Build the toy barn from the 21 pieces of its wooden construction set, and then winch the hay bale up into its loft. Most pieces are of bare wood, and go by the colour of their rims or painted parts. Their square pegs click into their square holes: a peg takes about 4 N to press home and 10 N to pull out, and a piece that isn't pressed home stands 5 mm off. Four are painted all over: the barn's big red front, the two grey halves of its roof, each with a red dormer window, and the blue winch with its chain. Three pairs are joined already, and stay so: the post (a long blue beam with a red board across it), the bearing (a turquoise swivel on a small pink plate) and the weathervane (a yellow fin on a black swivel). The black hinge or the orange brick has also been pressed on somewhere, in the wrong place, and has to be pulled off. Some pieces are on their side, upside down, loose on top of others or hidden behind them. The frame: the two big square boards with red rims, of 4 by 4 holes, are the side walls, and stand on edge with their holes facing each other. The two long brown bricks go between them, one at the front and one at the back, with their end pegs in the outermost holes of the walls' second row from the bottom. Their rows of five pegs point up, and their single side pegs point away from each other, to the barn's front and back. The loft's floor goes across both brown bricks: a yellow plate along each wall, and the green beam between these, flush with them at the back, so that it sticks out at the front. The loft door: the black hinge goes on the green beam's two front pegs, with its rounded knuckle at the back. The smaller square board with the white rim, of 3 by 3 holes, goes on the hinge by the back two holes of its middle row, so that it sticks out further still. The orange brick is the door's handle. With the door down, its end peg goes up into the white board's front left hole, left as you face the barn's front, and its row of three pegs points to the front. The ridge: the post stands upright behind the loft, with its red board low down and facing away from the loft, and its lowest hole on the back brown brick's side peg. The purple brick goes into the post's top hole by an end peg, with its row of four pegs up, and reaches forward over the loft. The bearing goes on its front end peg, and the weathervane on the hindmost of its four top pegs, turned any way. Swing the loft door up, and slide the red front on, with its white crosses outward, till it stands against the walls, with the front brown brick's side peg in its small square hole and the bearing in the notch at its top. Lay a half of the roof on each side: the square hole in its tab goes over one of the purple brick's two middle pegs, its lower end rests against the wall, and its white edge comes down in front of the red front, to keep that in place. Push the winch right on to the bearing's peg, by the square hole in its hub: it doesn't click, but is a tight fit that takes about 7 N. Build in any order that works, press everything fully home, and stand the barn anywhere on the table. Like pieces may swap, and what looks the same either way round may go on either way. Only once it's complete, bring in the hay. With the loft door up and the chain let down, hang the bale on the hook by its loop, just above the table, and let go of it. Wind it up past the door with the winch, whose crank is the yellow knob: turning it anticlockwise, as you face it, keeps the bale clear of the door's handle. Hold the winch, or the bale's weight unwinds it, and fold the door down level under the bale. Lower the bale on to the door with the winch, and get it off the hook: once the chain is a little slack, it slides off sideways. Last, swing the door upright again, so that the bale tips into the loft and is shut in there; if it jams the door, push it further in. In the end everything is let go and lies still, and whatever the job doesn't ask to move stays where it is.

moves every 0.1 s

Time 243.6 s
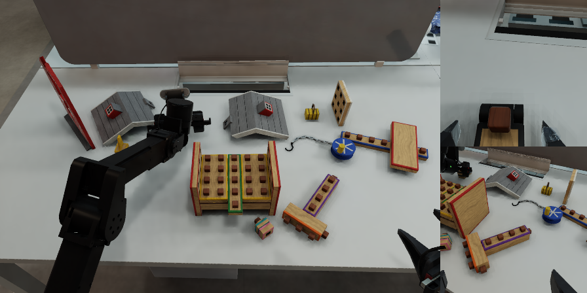C550 R574623311457532584589501546074 L466672424495547588600497507061

L501500500499502499460
L501500500499501499460
L500499500500501500460
L500499500500500500470
L500499500500500500470
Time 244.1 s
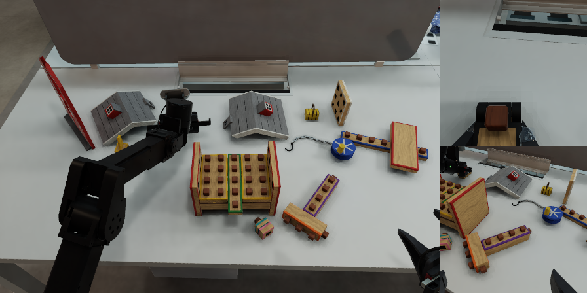C550 R574623311457532584589501546074 L466673423496548587600497506031

L501499500500500500470
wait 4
L502487500
L503476499
L508461494
L513448490
L524449481500501499490
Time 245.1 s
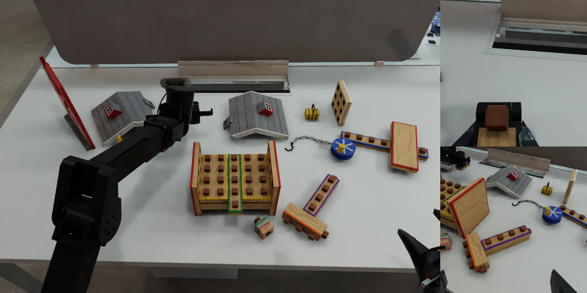C550 R574623311457532584589501546074 L469659421497549587600498505031

L530457474
L528473471
L525485470498500500490
L521490472
L520489472
